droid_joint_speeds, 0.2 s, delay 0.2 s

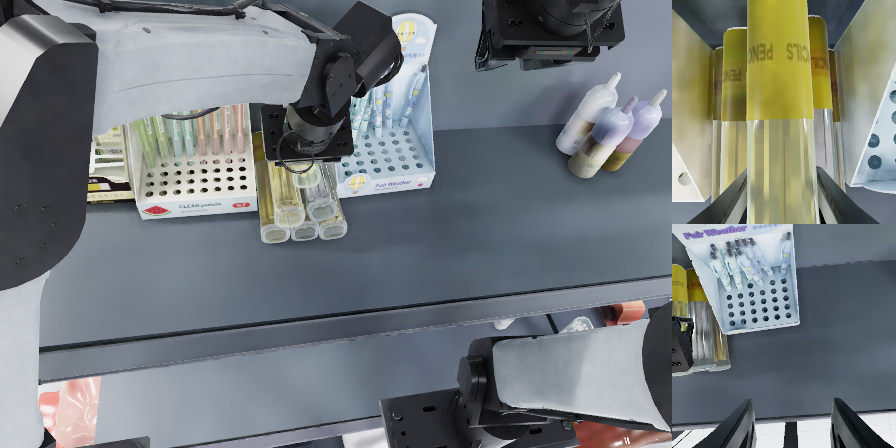R joints -6 73 90 -81 -1 -2, 265 -253 283, 45 -3 -89, -7 -100 -1, 43. L joints -49 116 90 -46 -23 -46, 349 -72 87, 49 3 -87, 2 -100 -2, 33. Camera -85 -10 546, 55 -16 -82, -17 -98 8

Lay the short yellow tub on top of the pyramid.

[0.00, 0.00, 0.00, 0.00, 0.00, 0.00, 0.57, 0.00, 0.00, -0.01, 0.01, 0.00, 0.00, 0.51]
